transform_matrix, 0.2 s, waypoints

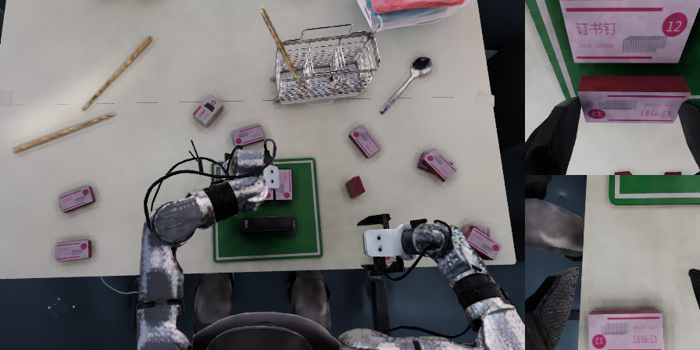R 171 -212 55, -2 57 -82, 100 4 1, 79. L 302 71 38, -1 25 -97, -100 -2 0, 68. Camera 149 7 863, 21 -1 -98, -1 -100 1
right matrix: -0.037 0.999 -0.020 0.171 0.820 0.042 0.571 -0.212 0.571 0.005 -0.821 0.055; gripper: 0.079
left matrix: 0.018 -1.000 -0.009 0.302 -0.968 -0.019 0.249 0.071 -0.249 0.004 -0.968 0.038; gripper: 0.068

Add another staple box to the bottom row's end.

right matrix: -0.038 0.999 -0.020 0.171 0.820 0.042 0.570 -0.212 0.571 0.005 -0.821 0.055
left matrix: 0.025 -1.000 -0.016 0.301 -0.969 -0.028 0.245 0.070 -0.245 0.009 -0.970 0.025; gripper: 0.055
